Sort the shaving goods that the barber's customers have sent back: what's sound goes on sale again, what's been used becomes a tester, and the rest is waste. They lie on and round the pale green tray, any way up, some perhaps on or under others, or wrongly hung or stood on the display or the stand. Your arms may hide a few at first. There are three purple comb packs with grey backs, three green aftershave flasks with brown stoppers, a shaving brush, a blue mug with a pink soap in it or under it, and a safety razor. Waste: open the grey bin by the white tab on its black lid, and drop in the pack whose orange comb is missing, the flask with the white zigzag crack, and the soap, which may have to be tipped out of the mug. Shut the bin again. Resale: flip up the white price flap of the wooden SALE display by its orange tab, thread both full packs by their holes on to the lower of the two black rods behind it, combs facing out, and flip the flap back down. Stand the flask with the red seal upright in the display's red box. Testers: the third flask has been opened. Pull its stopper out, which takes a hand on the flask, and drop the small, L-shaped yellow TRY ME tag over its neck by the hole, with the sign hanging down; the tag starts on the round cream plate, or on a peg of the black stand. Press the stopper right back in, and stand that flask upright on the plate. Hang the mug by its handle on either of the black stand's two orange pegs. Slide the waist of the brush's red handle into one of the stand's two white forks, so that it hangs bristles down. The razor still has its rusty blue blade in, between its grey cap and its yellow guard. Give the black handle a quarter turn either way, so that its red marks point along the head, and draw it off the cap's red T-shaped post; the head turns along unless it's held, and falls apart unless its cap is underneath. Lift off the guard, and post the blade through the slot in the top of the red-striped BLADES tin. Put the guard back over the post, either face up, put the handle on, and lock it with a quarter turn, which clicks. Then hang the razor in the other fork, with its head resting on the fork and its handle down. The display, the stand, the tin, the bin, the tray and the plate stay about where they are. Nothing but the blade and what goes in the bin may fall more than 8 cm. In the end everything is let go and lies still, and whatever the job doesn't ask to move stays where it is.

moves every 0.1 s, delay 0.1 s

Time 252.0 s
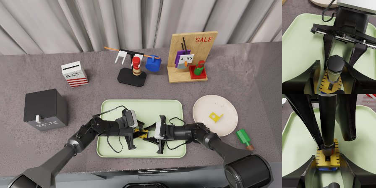C563 R498709309413547511512500599037 L499700311574564521526502403032

L498505502499486501500
L498505501499488501500
L498505499500490501500
L498505499501494502500
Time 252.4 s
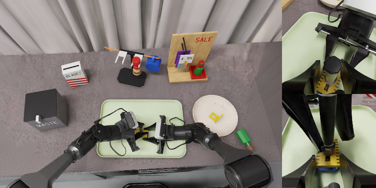C563 R498709309413547511512500599037 L499700311571564529538500408032

L497505501501496502500
L497505503501498503474
L497505503501499503474
L497505503502499503486
